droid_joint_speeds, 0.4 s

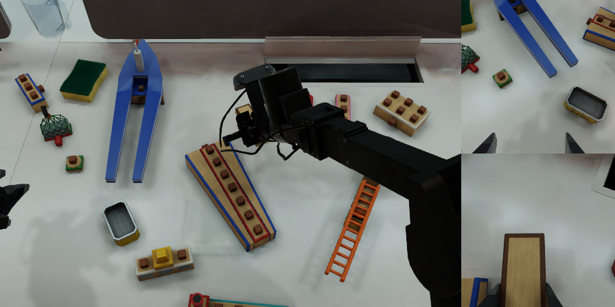R joints 27 124 94 -13 2 -1, 520 -38 78, 63 31 -71, 45 -89 2, 31. L joints 25 63 50 -39 39 40, 306 322 188, 67 -37 -64, -48 -88 1, 47. Camera -3 -8 719, 57 2 -82, 3 -100 0

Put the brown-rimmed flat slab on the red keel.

[0.14, -0.37, -0.44, 0.08, 0.08, 0.07, 1.00, 0.00, 0.00, 0.00, 0.00, 0.00, 0.00, 0.46]
